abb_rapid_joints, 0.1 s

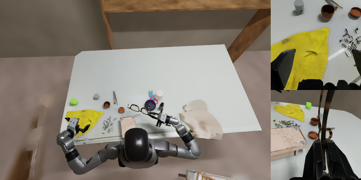R joints 13 -75 -25 -41 67 7 39, 206 -80 156, 37 92 -15, 91 -32 25, 5. L joints 53 70 86 -3 -49 42 -77, 166 345 129, 69 -39 -61, -47 -88 3, 81. Camera -90 7 1048, 47 0 -88, -2 -100 -1
T_ROB_R: MoveAbsJ [12.8,-75.3,-24.8,-40.7,67.3,7.0,38.6], vmax, fine, tool0;
T_ROB_R: g_MoveTo 5.3;
T_ROB_L: MoveAbsJ [53.5,70.4,85.9,-2.6,-49.0,41.8,-77.3], vmax, fine, tool0;
T_ROB_L: g_MoveTo 81.4;

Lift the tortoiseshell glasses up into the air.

T_ROB_R: MoveAbsJ [-6.3,-78.9,-5.7,-39.8,61.0,4.3,31.2], vmax, fine, tool0;
T_ROB_R: g_MoveTo 0.0;
T_ROB_L: MoveAbsJ [55.9,70.4,86.1,-1.9,-51.6,39.7,-76.3], vmax, fine, tool0;
